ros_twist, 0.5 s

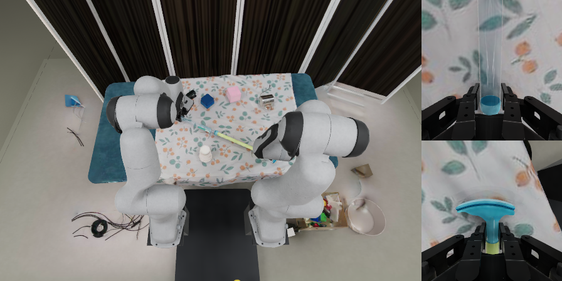R 310 -301 32, 0 0 -100, -89 45 0, 17. L 568 211 31, 0 0 -100, -89 45 0, 28. Camera -189 17 1173, 46 1 -89, 0 -100 -1

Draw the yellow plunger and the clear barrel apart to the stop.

right_twist: {linear: {x: -0.001, y: -0.002, z: -0.008}, angular: {x: 0.00, y: 0.00, z: 0.00}}
right_gripper: {position: 0.000}
left_twist: {linear: {x: 0.001, y: 0.003, z: -0.009}, angular: {x: 0.00, y: 0.00, z: 0.00}}
left_gripper: {position: 0.000}
